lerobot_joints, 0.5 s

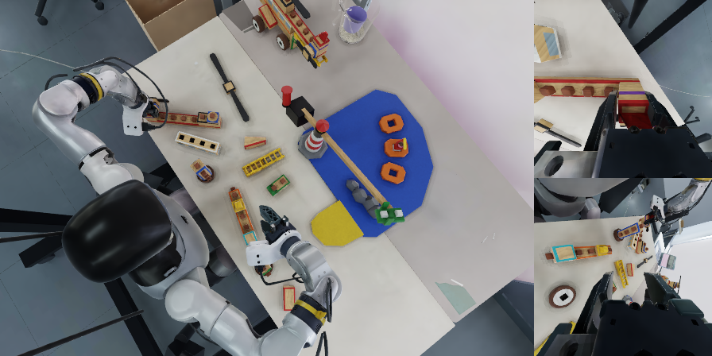R joints 89 -124 -81 3 17 -68 33, 196 -94 184, -6 80 -59, 37 57 74, 43. L joints -103 113 -136 6 33 -48 -27, 122 359 39, 2 1 -100, -72 70 -1, 31. Camera 177 -135 900, 11 15 -98, 78 -63 0
{"right_j1.pos": 88.9, "right_j2.pos": -123.6, "right_j3.pos": -80.9, "right_j4.pos": 2.6, "right_j5.pos": 17.3, "right_j6.pos": -68.2, "right_j7.pos": 32.7, "right_grip.pos": 52, "left_j1.pos": -103.3, "left_j2.pos": 113.1, "left_j3.pos": -135.9, "left_j4.pos": 6.1, "left_j5.pos": 33.4, "left_j6.pos": -48.3, "left_j7.pos": -26.7, "left_grip.pos": 38}

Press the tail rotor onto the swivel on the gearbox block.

{"right_j1.pos": 88.9, "right_j2.pos": -123.6, "right_j3.pos": -80.9, "right_j4.pos": 2.6, "right_j5.pos": 17.3, "right_j6.pos": -68.2, "right_j7.pos": 32.7, "right_grip.pos": 54, "left_j1.pos": -102.6, "left_j2.pos": 114.1, "left_j3.pos": -137.5, "left_j4.pos": 2.9, "left_j5.pos": 34.8, "left_j6.pos": -44.6, "left_j7.pos": -26.3, "left_grip.pos": 0}
